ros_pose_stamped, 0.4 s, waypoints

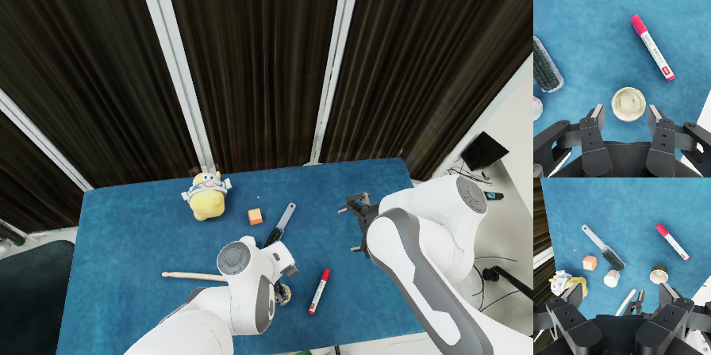R 356 -216 305, 18 41 -89, -93 -22 -29, 85. L 277 -38 121, 3 -28 -96, -88 -46 10, 48. Camera 66 -2 1110, 49 -3 -87, -7 -100 -1
right_pose: {position: {x: 0.3558, y: -0.2160, z: 0.3054}, orientation: {x: -0.778, y: 0.585, z: 0.051, w: 0.223}}
right_gripper: {position: 0.0849}
left_pose: {position: {x: 0.2766, y: -0.0381, z: 0.1212}, orientation: {x: 0.849, y: -0.510, z: 0.086, w: 0.112}}
left_gripper: {position: 0.0477}

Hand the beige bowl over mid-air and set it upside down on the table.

left_pose: {position: {x: 0.2755, y: -0.0362, z: 0.1222}, orientation: {x: 0.849, y: -0.510, z: 0.086, w: 0.112}}
left_gripper: {position: 0.0846}
